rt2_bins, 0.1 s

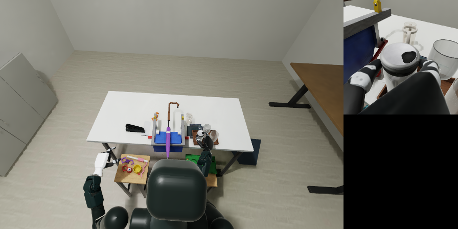R 601 -181 119, 81 51 -30, 54 -84 3, 50, tips 10 62 189, 26 129 188, 7 87 132, -14 98 127, -34 112 121. L 365 382 157, 68 -64 -35, 73 53 44, 70, tips 7 84 192, -3 154 195, 15 94 146, 37 102 140, 57 114 132. Camera -41 1 1134, 62 4 -78, 10 -99 2

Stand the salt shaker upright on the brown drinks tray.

0 131 128 127 127 130 125 154 128 128 128 128 128 128 128 128 128 128 128 128 128 128 128 128 128 128 128 128 128 63 128 128 128 128 128 128 128 128 128 128 128 128 128 128 128
